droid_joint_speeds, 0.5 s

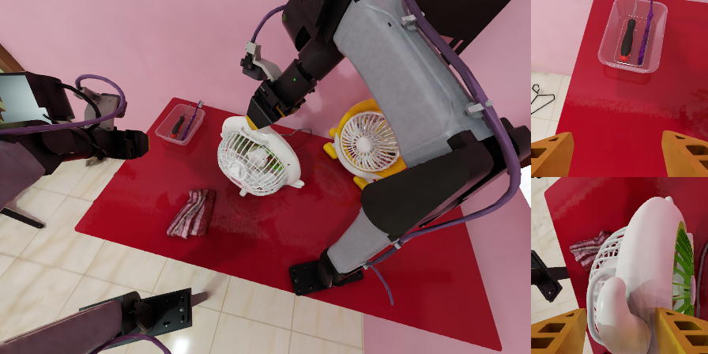R joints 11 102 114 -92 -31 -26, 318 -86 274, 5 53 -84, 64 -67 -38, 45. L joints 5 82 61 -27 14 15, 392 226 171, 66 -18 -73, -27 -96 0, 59. Camera 25 -7 568, 46 -19 -87, -20 -97 10

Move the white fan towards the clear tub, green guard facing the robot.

[0.01, -0.01, 0.00, 0.02, 0.02, 0.01, 0.99, 0.00, 0.00, 0.00, 0.00, 0.00, 0.00, 0.36]
